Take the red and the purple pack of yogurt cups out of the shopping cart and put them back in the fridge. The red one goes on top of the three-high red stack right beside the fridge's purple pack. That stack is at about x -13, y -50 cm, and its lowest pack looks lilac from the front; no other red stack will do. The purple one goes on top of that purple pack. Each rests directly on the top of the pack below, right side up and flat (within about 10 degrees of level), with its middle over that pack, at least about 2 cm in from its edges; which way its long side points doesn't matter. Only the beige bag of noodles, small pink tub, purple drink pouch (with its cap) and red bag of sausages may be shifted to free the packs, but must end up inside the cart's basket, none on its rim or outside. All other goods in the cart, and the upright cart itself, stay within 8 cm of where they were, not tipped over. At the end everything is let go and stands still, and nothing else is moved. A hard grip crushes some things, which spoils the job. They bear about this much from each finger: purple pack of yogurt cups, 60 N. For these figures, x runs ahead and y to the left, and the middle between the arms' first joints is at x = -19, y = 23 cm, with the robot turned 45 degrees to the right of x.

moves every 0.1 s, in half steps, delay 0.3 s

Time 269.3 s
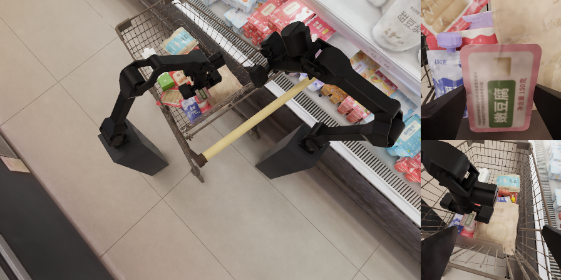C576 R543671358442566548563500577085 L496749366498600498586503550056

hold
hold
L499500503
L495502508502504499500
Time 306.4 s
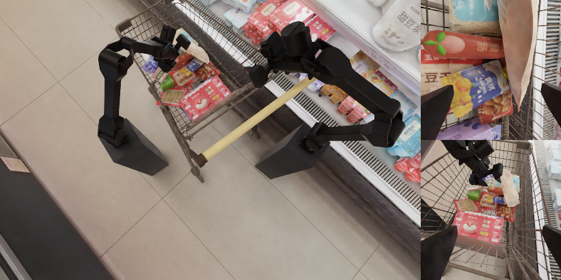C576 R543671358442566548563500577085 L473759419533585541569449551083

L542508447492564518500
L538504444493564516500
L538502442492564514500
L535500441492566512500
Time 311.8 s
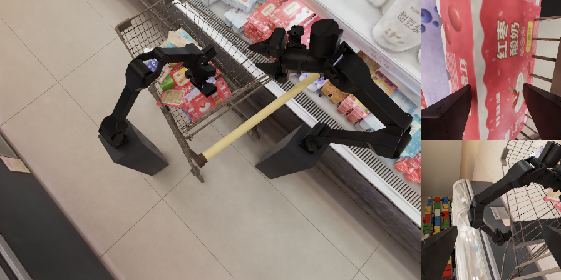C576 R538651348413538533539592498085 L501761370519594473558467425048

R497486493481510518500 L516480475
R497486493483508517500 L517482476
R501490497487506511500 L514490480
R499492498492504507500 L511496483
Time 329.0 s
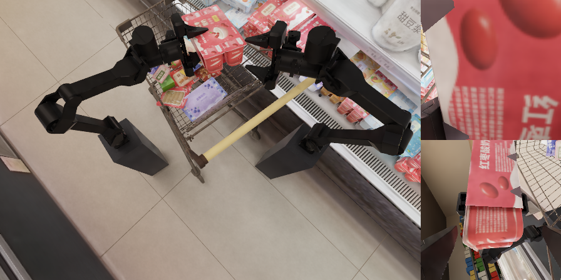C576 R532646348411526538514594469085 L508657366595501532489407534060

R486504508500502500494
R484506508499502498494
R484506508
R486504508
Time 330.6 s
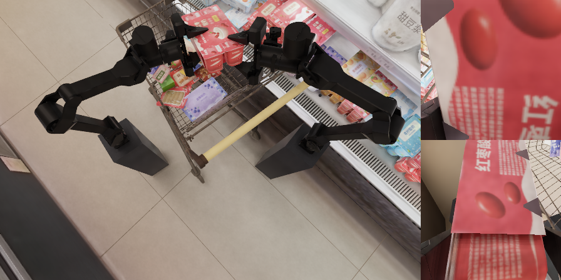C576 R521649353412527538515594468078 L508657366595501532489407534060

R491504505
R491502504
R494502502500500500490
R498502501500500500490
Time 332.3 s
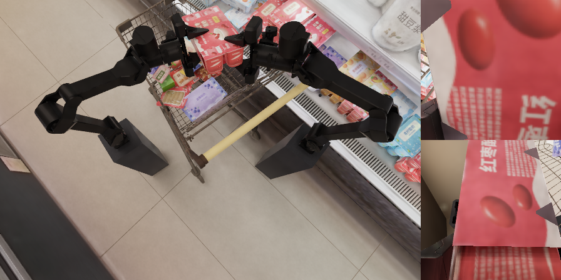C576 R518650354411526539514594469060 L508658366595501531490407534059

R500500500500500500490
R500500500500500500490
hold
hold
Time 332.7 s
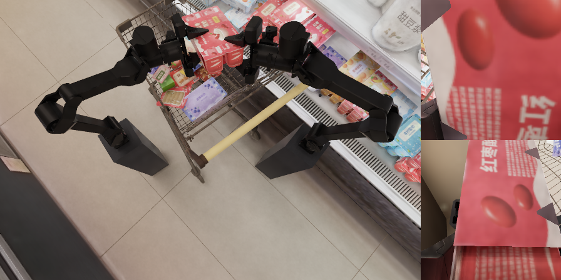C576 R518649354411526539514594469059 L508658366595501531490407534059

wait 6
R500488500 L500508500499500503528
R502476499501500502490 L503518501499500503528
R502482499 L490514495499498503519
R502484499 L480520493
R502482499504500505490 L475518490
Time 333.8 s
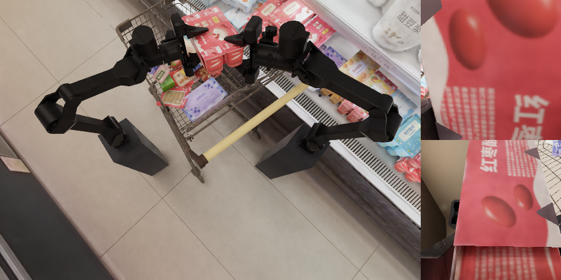C576 R518650354412528538515593468059 L508656366595500532489407534078

R502482499504500505490 L475520490
R504484499 L476518492
R502488499 L480522493
R502490499 L483522494
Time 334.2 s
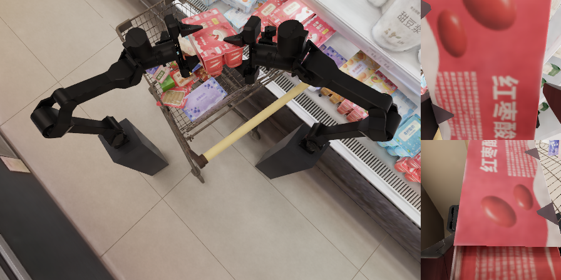C576 R518650354412528538516593467059 L503656365595499532487406533087

R502492499 L485522495
L488522496
L488522496
L488520496
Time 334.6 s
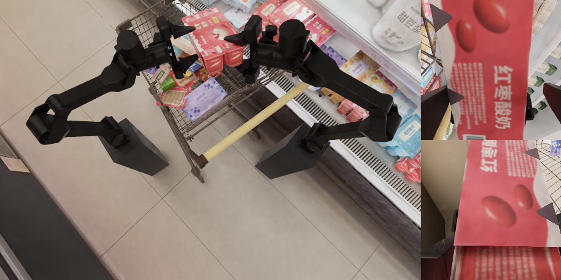C576 R518649354412528538515593467059 L498655363594498533487406532087

L490520497
L493522498495502504500
L494522496495502504500
L493522498496500506500
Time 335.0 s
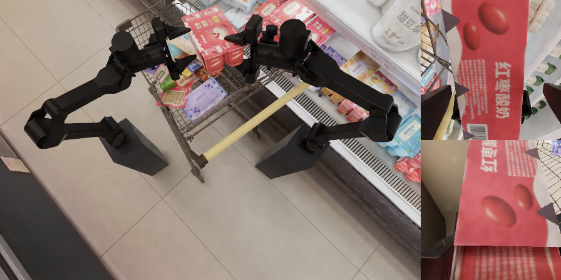C576 R518649354412527538515593468059 L495655362594498533487406532087

L493522498498500505500
L495522498496500506500
L498520501495500504500
L503520501495502504500
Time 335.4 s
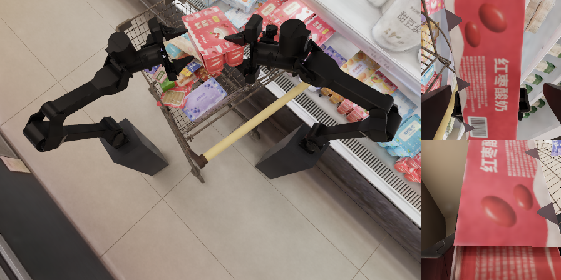C576 R518648354412527538515594468059 L493655361595498532487406532087

L504520500
L503522503496500506500
L503522503496500506500
L503514501
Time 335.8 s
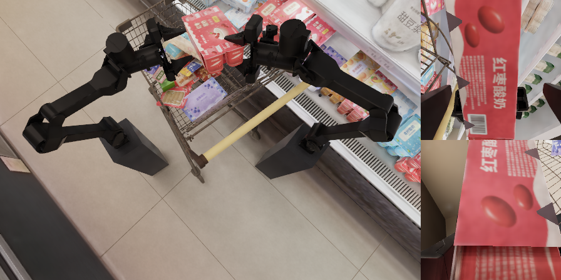C576 R518648354412527538515594468059 L492654361595497532486406532087

L502508499
L500504500
hold
hold
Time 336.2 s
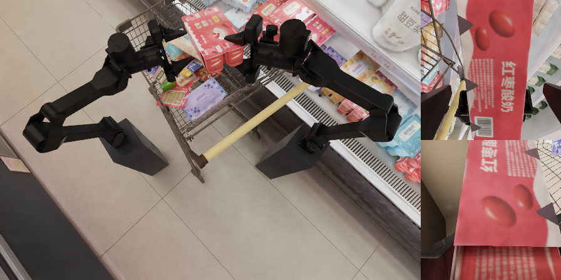C576 R518648354412527538515594468059 L493657361595500532488407534087

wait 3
R509500507500504500490
R537496529499514498490
R574492553499528496490
R615488569497542497490
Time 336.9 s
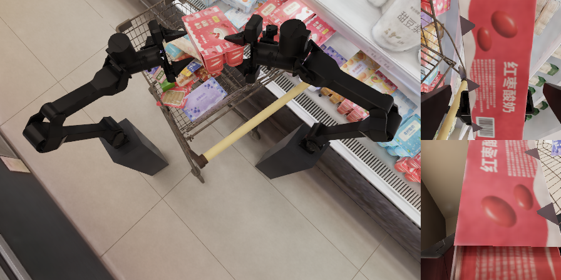C576 R519648354412527538515594468059 L493657361595500532489407534087

R649486573497554497490
R676490567495562498490
R698494550494568496490
R710500526494574496490
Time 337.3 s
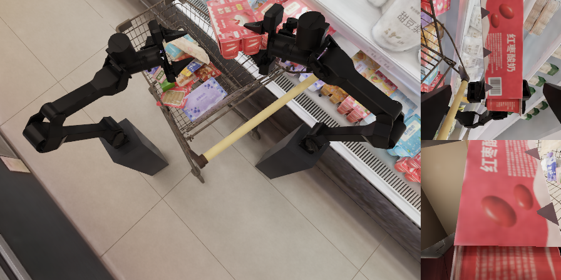C576 R536646365423529556509593465059 L493657361595500532489407534087

R711504495494576496490
R700508469495574498490
R681514447493570498490
R654518433493566498490
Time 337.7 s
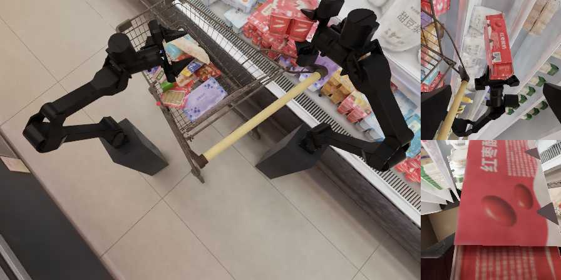C576 R576644373459532585493592462059 L493657361595500532489407534087

R625520425493558498490
R597518430496548500490
R565516442497536499490
R534514467497522499490
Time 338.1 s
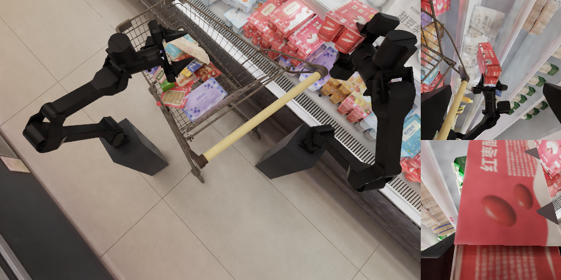C576 R611645362504535593477591466059 L493657361595500532489407534087

R513506489498508501490
R504504499
hold
R499504503
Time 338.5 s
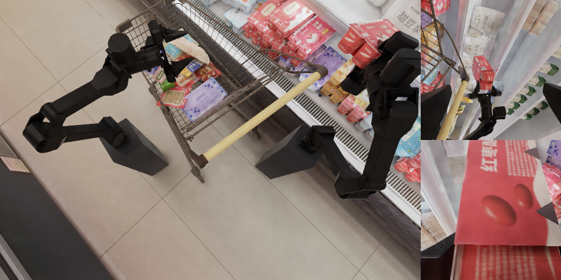C576 R623647352524536590471591471059 L493657361595500532489407534087

hold
hold
hold
R500514511496500500490
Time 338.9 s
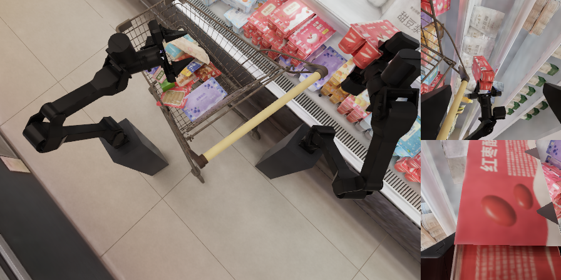C576 R623647351524536590471591471059 L493657361595500532489407534087

R500548532484498498490
R503596557471494496490
R506640566461492498490
R507670562456490502490
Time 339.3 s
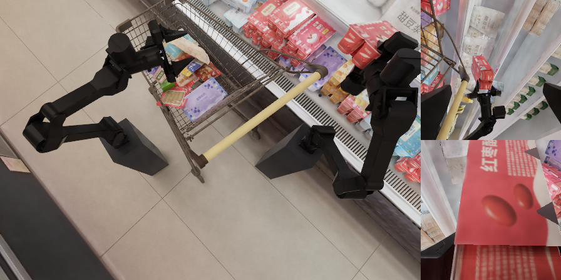C576 R623649352524538590471591469059 L493657361595500532489407534087

R507682546455488505490
R507664523462490506490
R505634507468492506490
R502584499481494505490
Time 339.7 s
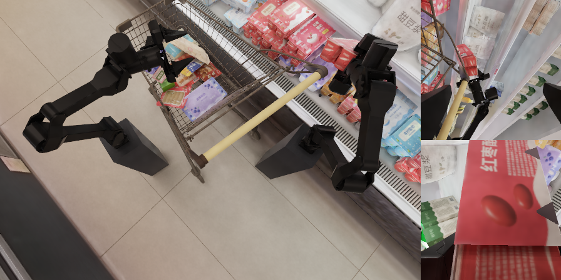C576 R624678364518561577473578444059 L493657361595500532489407534087

R499532498493498503490
R500504500
hold
hold
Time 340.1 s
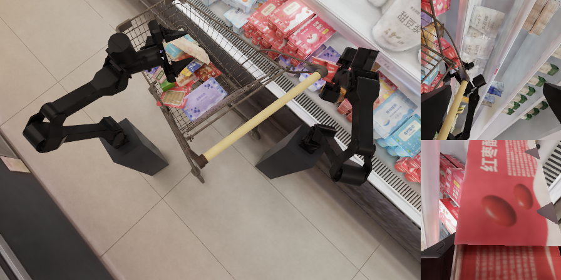C576 R625701365512575565473565429059 L493657361595500532489407534087

hold
hold
R501502502
R501504508503500501490
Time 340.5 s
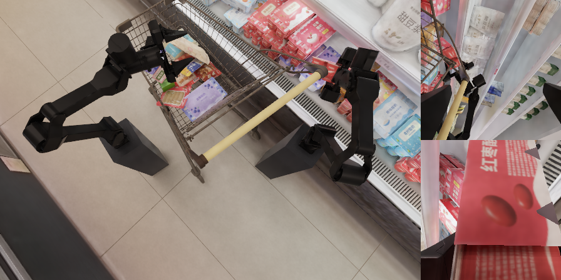C576 R625701365512575565473565429059 L493657361595500532489407534087

R502508516506500500490
R506510526509500501490
R508512531511502502490
R509516535514502503490
R510518537516502502490
R512520541516502502490
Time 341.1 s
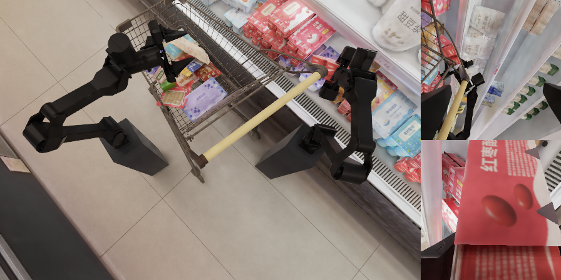C576 R626703369512572568472568432059 L493657361595500532489407534087

R513520538518500502490
R512520536520500501490
R512520532520500503490
R511520528520502503490
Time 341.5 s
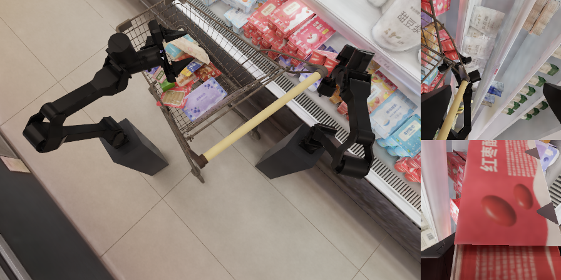C576 R628707376512565575470574440059 L493657361595500532489407534087

R511520522520502501490
R507516517520500501490
R506514510522500500490
R505510507522500500490
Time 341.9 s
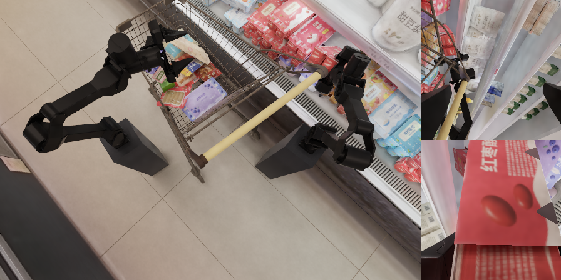C576 R631712382512555583468581451059 L493657361595500532489407534087

R504508500519500499490
R503506497517500500490
R500504496515498501490
R500502494514498499490
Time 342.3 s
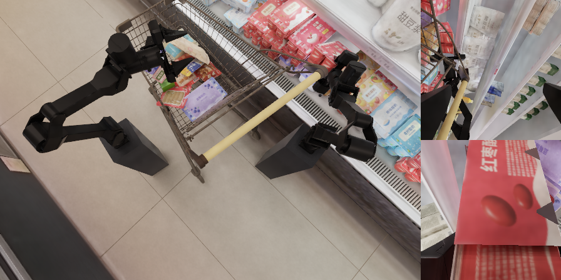C576 R632715384512543590468587463059 L493657361595500532489407534087

R499500492513498499490
R499500492510500498490
R500496496508500499490
R499498498
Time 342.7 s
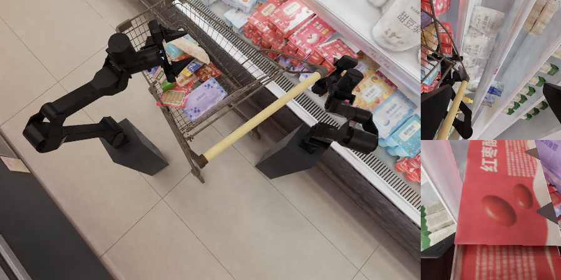C576 R632716383512533593468590472059 L493657361595500532489407534087

hold
hold
hold
hold
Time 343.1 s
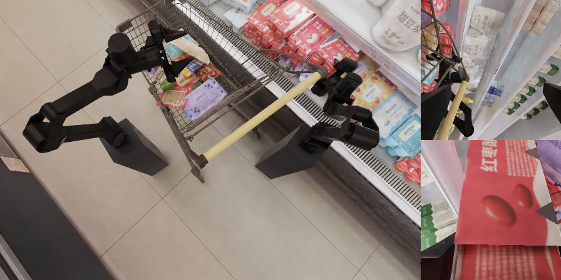C576 R632716382512529595469592476059 L493657361595500532489407534087

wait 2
R505500509502496495490
R512500521505492490490
R515502526508488486490
R514500525508490486490
R506500526506492489490
R498500529505494492490
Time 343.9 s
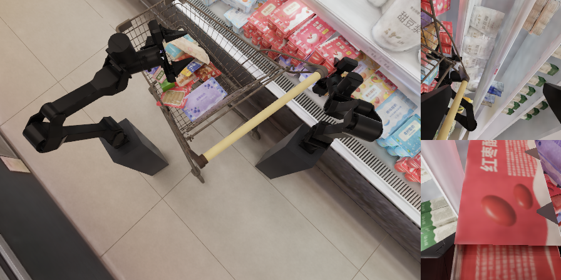C576 R634717385509527596473593476059 L493657361595500532489407534087

R495502530506494493490
R496502529506494493490
R498502529504494494490
R493500526502496495490
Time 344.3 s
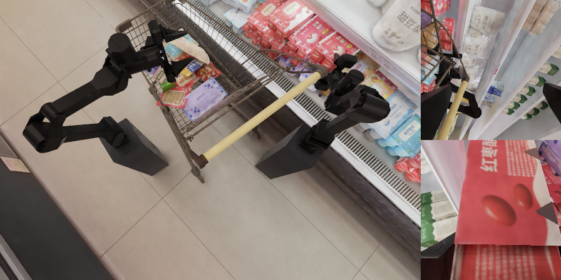C576 R634717390506522597481596479059 L493657361595500532489407534087

R486502525
R483502524
R484502525502502499490
R486500525
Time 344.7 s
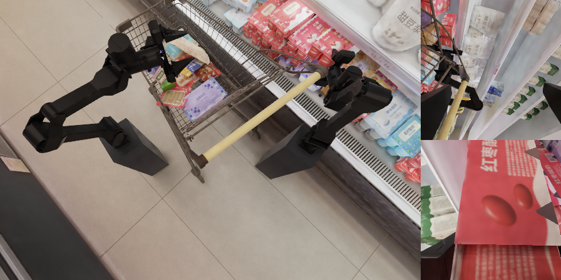C576 R633718396503520598485597481059 L493657361595500532489407534087

R484502525502500499490
R488500524
R486500525
R486500525
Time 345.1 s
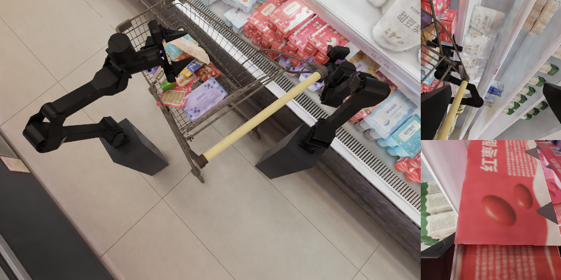C576 R630718401504520598486597481059 L493657361595500532489407534087

R486500525
R486500525
R484500525
R487500527
